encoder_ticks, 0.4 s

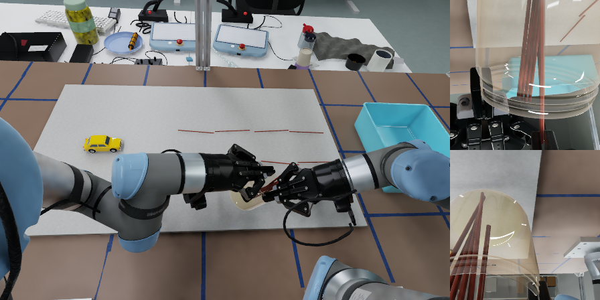R joints 60 -110 144 -82 -41 39, 289 -151 168, -1 87 -50, -100 -1 1, 4. L joints -117 -112 -136 39 46 -152, 327 -146 217, 26 -89 -37, 97 23 12, 6. Camera 4 2 711, 61 -9 -79, -5 -100 7
2735,799,3685,1119,1583,2490,4,721,772,506,2495,2573,315,6

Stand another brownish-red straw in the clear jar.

2735,799,3685,1119,1583,2490,0,674,1007,615,1872,2713,532,18
